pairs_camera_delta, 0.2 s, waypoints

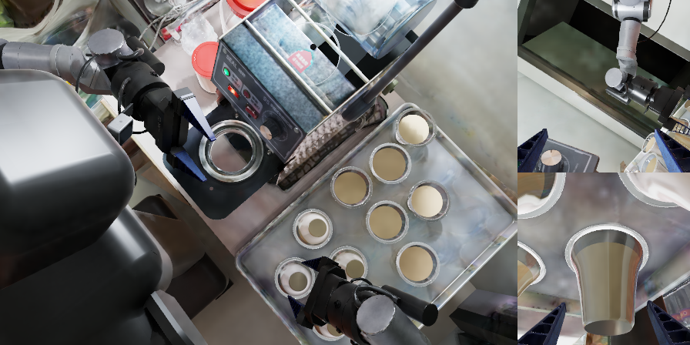R 89 241 854, -38 -3 92, -41 90 -14, 77. L -90 -23 647, 62 68 -38, -24 63 74, 102. Camera 951, 0 -17 -99

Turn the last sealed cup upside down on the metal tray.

R: position x=+0 y=-6 z=-44 rotation rx=-0.1 ry=-0.1 rz=-0.1 grip=+1 | L: position x=+0 y=+0 z=+0 rotation rx=+0.0 ry=-0.1 rz=+0.0 grip=+1
